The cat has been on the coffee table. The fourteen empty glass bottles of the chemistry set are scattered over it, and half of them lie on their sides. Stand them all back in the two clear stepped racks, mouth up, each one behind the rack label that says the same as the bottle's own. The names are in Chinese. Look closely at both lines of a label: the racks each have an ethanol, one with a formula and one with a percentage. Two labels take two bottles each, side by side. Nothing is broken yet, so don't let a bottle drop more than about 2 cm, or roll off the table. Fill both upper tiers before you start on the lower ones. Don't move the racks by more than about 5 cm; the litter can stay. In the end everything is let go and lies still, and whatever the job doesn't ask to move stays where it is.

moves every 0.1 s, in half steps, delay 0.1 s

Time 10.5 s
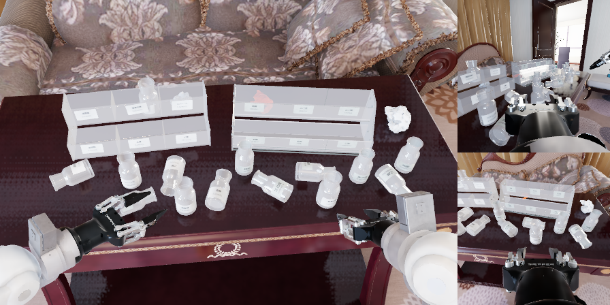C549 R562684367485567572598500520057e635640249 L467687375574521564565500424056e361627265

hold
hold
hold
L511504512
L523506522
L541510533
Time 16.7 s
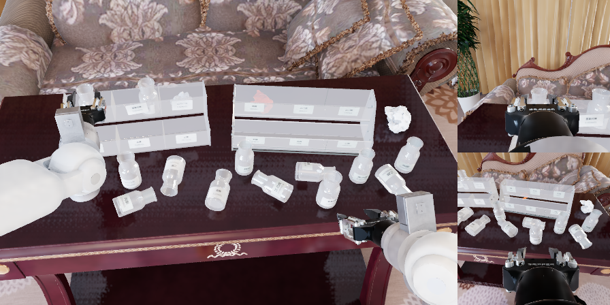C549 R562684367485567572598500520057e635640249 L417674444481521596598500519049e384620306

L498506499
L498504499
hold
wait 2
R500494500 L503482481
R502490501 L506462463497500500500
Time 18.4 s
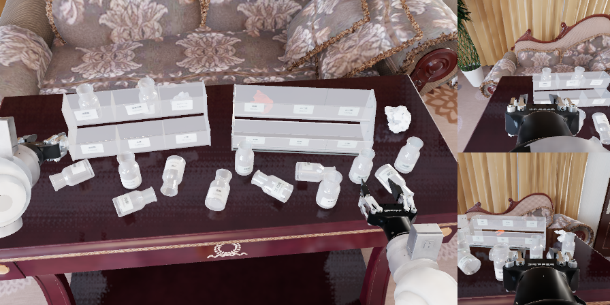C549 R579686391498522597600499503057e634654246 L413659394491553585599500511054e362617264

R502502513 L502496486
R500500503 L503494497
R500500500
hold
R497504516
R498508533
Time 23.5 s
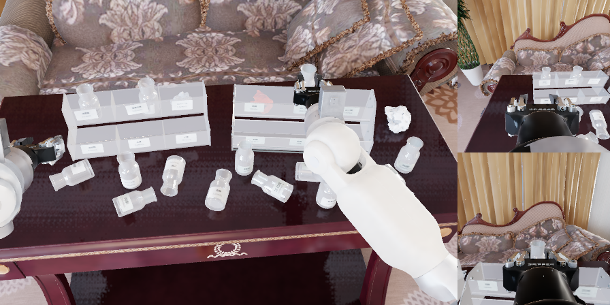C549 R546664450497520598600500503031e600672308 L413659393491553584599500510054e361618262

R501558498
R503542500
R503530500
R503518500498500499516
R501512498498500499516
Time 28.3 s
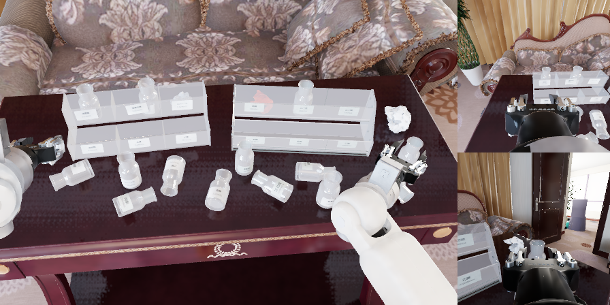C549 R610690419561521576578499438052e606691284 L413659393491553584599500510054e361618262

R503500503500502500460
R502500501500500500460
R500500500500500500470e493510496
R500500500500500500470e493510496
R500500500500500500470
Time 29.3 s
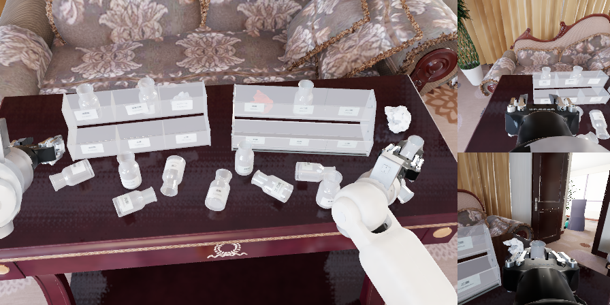C549 R608686419560523577579498439031e604691286 L413659393491553584599500510054e361618262

R422412498503482500490
R395418499503478500490e479502524
R372434508502474501490e467506535
R366444514502474504490
R364452522502476501490
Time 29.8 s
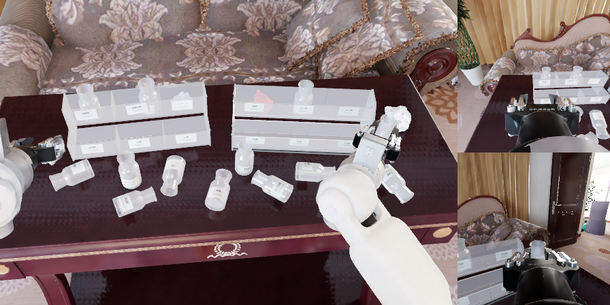C549 R583669420544523587589499455031e600690293 L413659393491553584599500510054e361618262

R364458528503476500490
R364466535502476501490e463476558
R368470539500476500490e466468561
R371466545501478498490
R372470550501478498490
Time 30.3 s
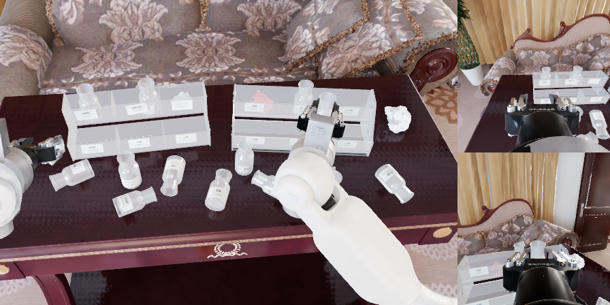C549 R548661429524523594597499475031e590685307 L413659393491553584599500510054e361618262

R374472557503476500490e459456557
R380472562503476500490e464446556
R393474569501478498490
R399480571501478498490
R435490557501484498490
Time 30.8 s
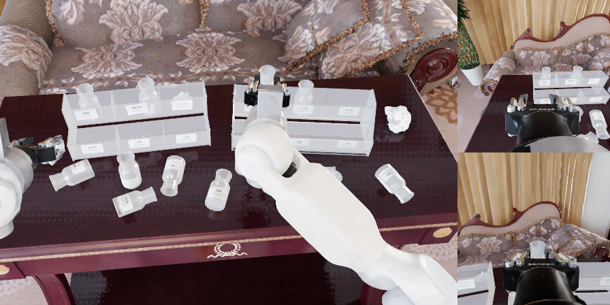C549 R517656445502522598600499498031e580676319 L413659393491553584599500510054e361618262

R466500542500490500490e499460520
R488504526e509464514
R498500517
R496500507
R496498502
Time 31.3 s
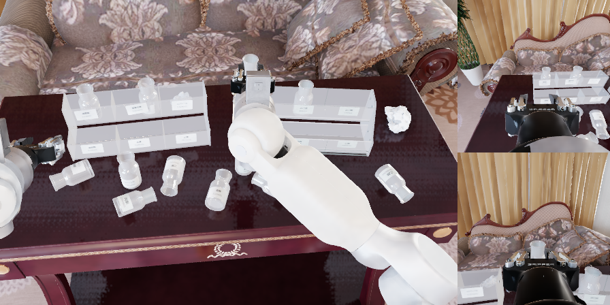C549 R513657451499522597600499502031e578669323 L413659393491553584599500510054e361618262

R496496499
R496496499
R496496499
R497496500
hold
hold
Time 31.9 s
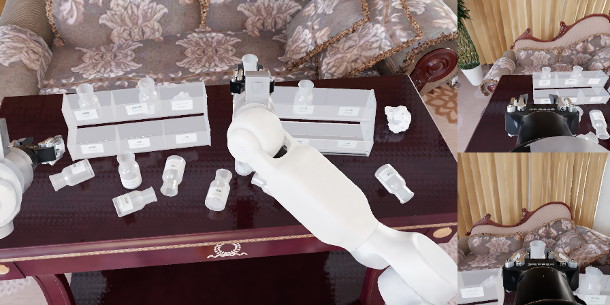C549 R512656451498522598600499502031e578669323 L413659393491553584599500510054e361618262

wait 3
R498504499
R498510499
R498526499
R497538500e512502495
R498552499e515506492
R503556500
R503556500
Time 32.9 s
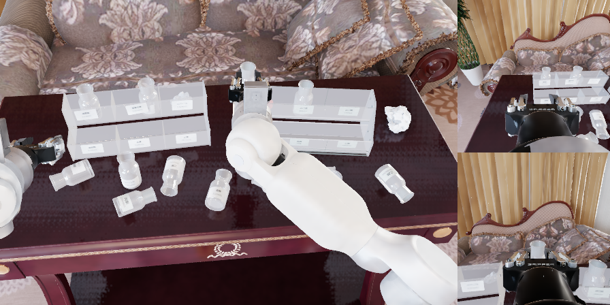C549 R512663451498520598600500502031e579671322 L413659393491553584599500510054e361618262

R503566500
R503570497494498498490
R504576495491498495490
R502576494490500494516
R502574494488500495516
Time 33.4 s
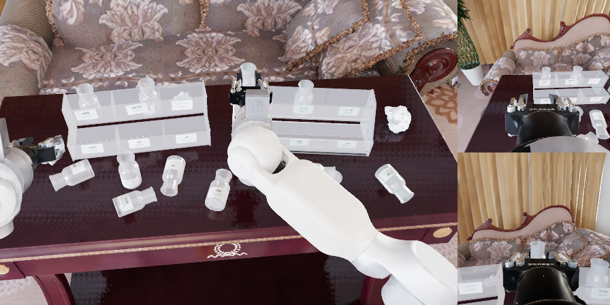C549 R512664452497516599600501503032e580673321 L413659393491553584599500510054e361618262

R502570494488500495513
R503526497
R503510500
R503508500
R503506500
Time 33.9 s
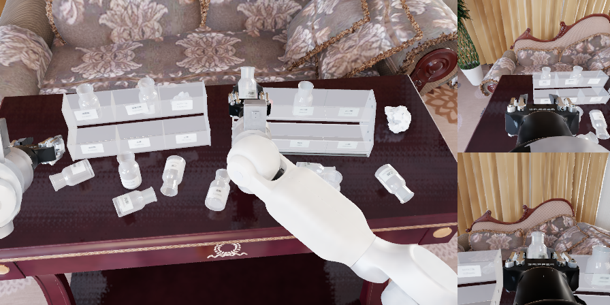C549 R512673451497521598600500503045e580674320 L413659393491553584599500510054e361618262

R503504500
hold
hold
hold
R500484482 L500498500
R502466464 L501494498
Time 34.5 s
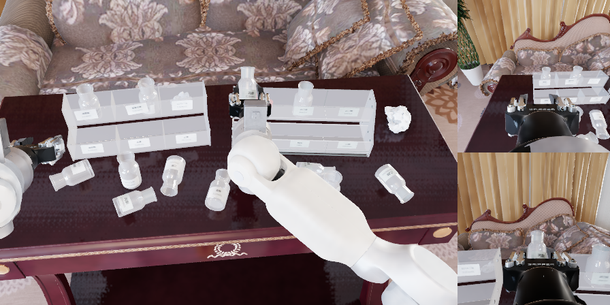C549 R513673450498522598600499502045e582674319 L413659393491554584599500510054e361618262

R511452451499500502500 L515498495504504501500
R524452444495500503500 L528506492507508501500
R561464439493500502500 L557546480508514499500
R589478437493502502500 L578574475514518499500
R608484430492504501500 L591594465511522499500
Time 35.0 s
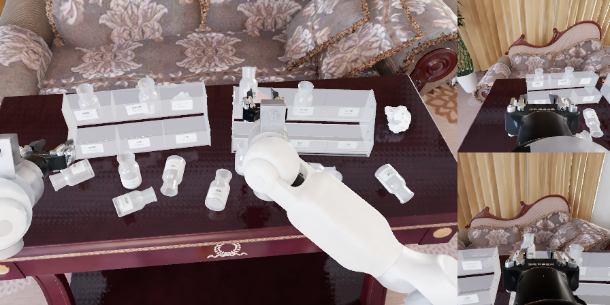C549 R526666436500528596600500500045e594672312 L423664391499545589600500502054e361620262

R604480423489502501500e600464436 L590594464511522499500
R608472421492502501500e603450427 L579582473511518499500
R609468423493502499500 L571576479508518499500
R609476420490502499508 L547552498506512500500
R611476421490502499508 L522536508503506500500
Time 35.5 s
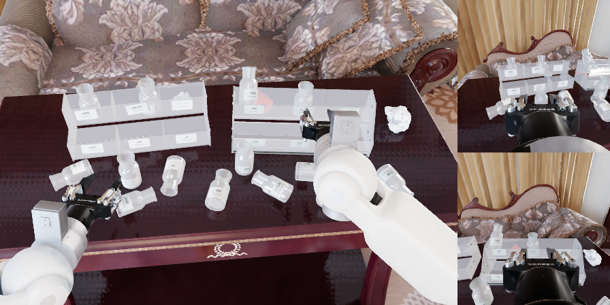C549 R555664416502540592600500498047e617662292 L442683385513536592599499486054e362623269

R611476424490502499506e579426391 L508514515
R614476424490504499500e571416382 L502512513
R611476424490504499500 L501504508
R605478424489502498500 L499502504
R579482439490504499500
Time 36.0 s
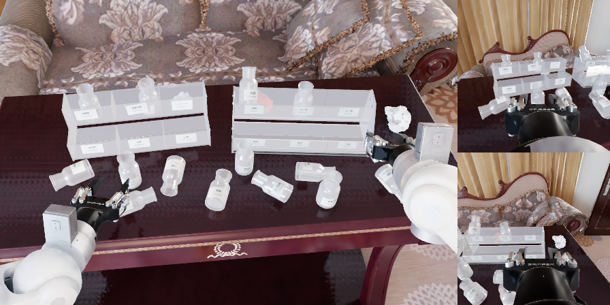C549 R583660396504551586600500496053e633646266 L443684388514534593599500485054e364623273

R553486454493504499500
R521494473
R510494485
R497498492
R495496496
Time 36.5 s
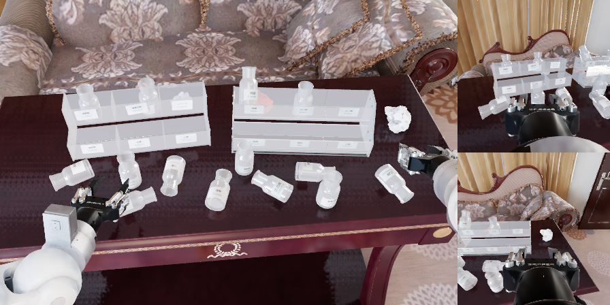C549 R591659389506554584600499494053e635638254 L443684388514534593599500485054e364623273

R494498500
R497496500
R497496500
R497496500
R497496500
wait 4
L503506515
L506512529
L506518551
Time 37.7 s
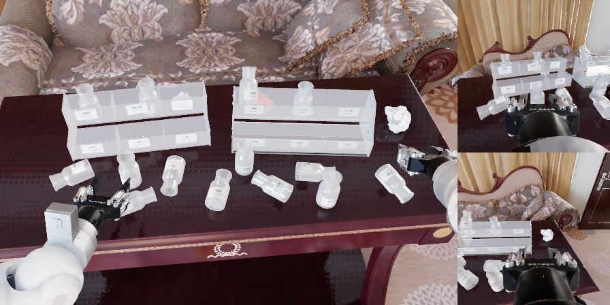C549 R590658389505554584600499494053e635638253 L444686391515534593599500485054e365622277

L509524563
L504522562
L503518555
L500512537
L500506521
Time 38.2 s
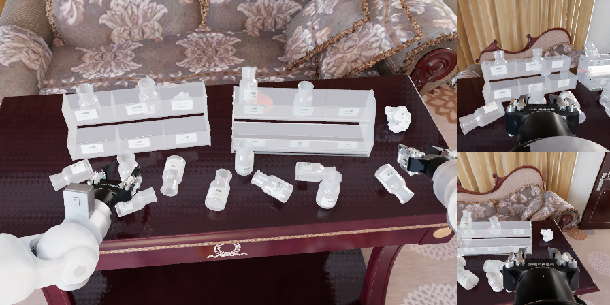C549 R590658389505553584600499494053e635638253 L446691404515534593599500484054e371622288

L498504509500500500460
L499500504500500500460
L499500502500500500460
L499500502500500500467
L499500502500500500467
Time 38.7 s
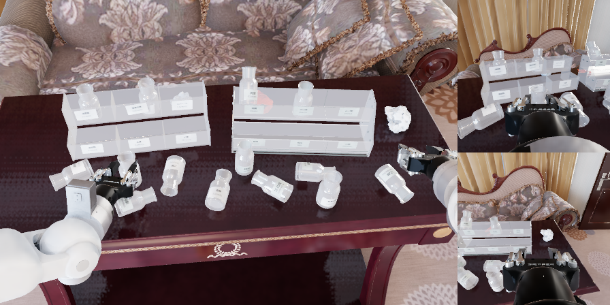C549 R590658389505553584600499494053e635638253 L446691405515534593599500484034e371621290

L500500500500500500467
hold
L500484500
L501466498
L513428503502498501490
L522402506502496501490
L547394525503494500490
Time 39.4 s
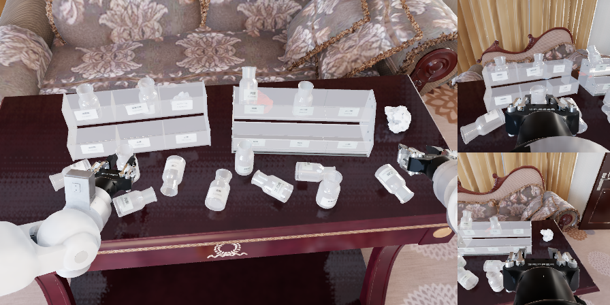C549 R590658389505553584600499494053e635638253 L447680406512536593599501487034e374617291

L561408542503492500490
L572424573503492500490
L566436597503490500490
L559446615503490500490
L551454621502490501490
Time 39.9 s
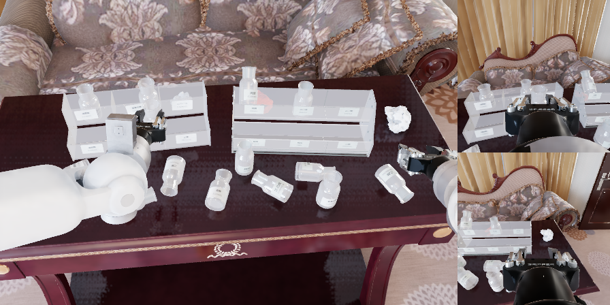C549 R590658389505553584600499494053e635638253 L465662425505535593600500494034e389610307

L540460622502490501490
L534462622503490500490
L514480594503490500490
L502492565503492500490
L494504537
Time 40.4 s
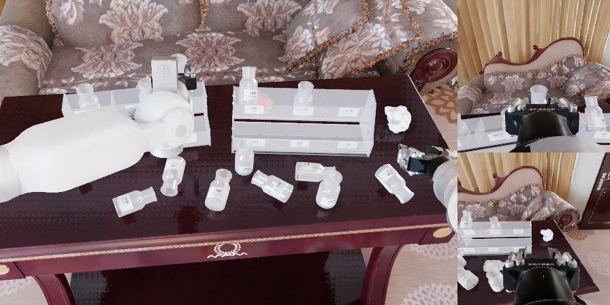C549 R590658389505553584600499494053e635638253 L473657449499535594600501501034e408609321

L496504520
L498502509
hold
hold
hold
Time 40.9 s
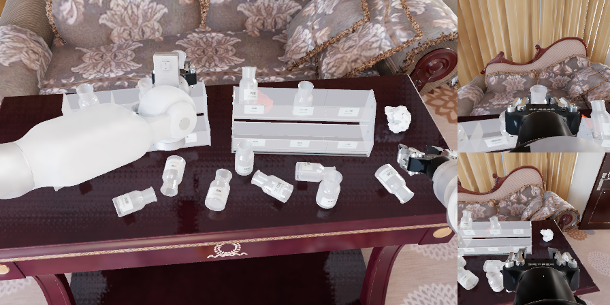C549 R590658389505553584600499494053e635638253 L473658452498534594600501502034e411611323

hold
L502504501
L503510503503500500490
L503524503
L500536500
L500544500
L500550500
L500552500
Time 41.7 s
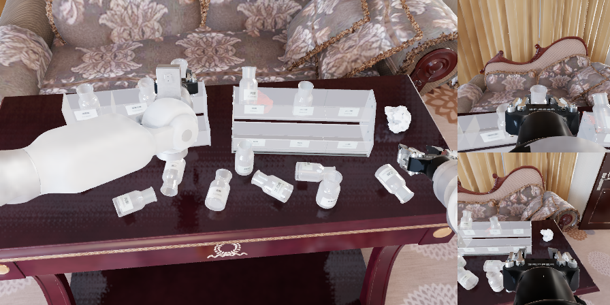C549 R590658389505553584600499494053e635638253 L473667452498533594600500502034e411615324

L497548500
L497532500
L500522500
L502510501501500498516
L500506500500500500516
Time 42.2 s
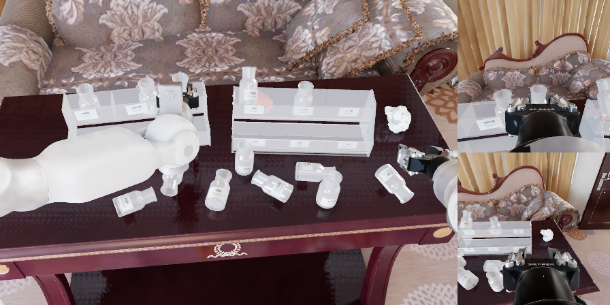C549 R590658389505553584600499494053e635638253 L473675452498533594600500502035e412619325

L497502500500500500514
L497502500500500500505
hold
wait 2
L497482485
L499464467500504500500
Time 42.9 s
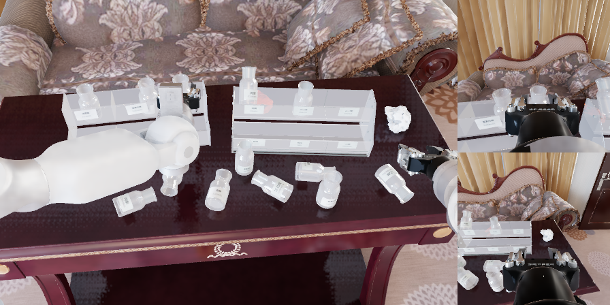C549 R590658389505553584600499494053e635638253 L473674451498533594600500502049e410618324

L515458452497516500500
L529466443494524500500
L558494434494530500500
L583520426493534502500
L599534411492540503500
